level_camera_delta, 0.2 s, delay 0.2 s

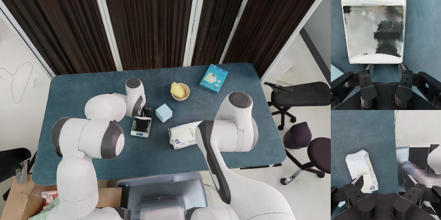R 233 876 318, 1 100 -1, 0 -1 -100, 85. L -136 1160 574, 1 100 0, -99 1 16, 50. Camera 1179, 1 89 46, 100 -1 0

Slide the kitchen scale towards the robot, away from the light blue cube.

L510496445500498501501
